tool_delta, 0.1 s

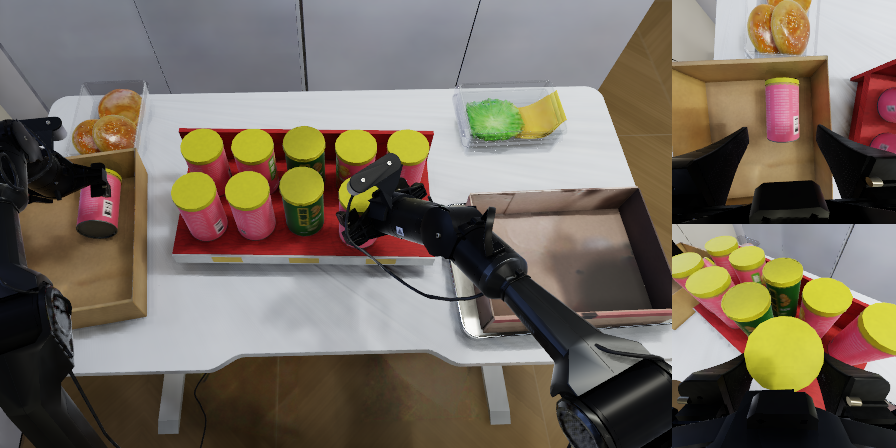R 39 694 414, -46 69 56, 79 3 61, 68. L -433 722 458, -5 95 30, 99 1 14, 88. Camera 846, 0 88 48, 100 0 0

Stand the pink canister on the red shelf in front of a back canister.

R506504509497502500495 L498498509502497499499
